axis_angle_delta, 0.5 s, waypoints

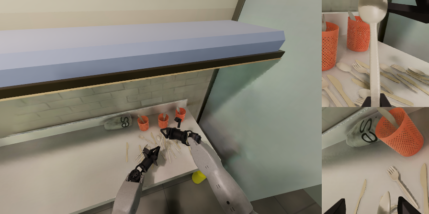R 587 37 215, 54 76 -37, 41 -62 -67, 45. L 507 74 131, 81 -59 -1, -58 -80 17, 8. Base. Camera 157 61 849, 72 0 -70, 0 -100 0

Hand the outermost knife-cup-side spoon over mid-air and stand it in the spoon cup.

right position: 0.4 0.9 -0.3; rotation: -0.68 -0.66 0.32 0.4; gripper: 4.1
left position: 0.0 0.0 0.0; gripper: 0.3
base: 0.0 0.0 0.0
